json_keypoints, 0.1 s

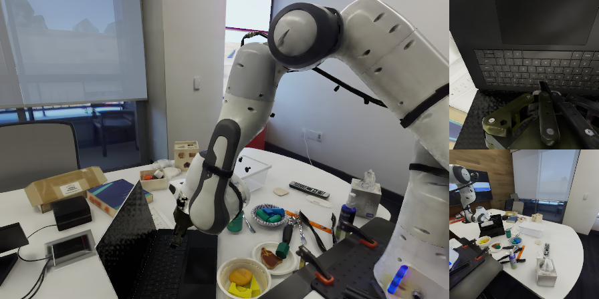R 518 305 93, 30 19 -94, -76 63 -12, 0. Camera -86 589 653, 74 -58 -34, -60 -80 3
{"arm": {"points": [481.6, 282.1, 204.8, 525.3, 298.4, 93.8, 509.8, 311.3, 91.5]}}

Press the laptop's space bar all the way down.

{"arm": {"points": [473.1, 280.2, 185.2, 516.2, 297.4, 74.1, 500.9, 310.1, 71.9]}}
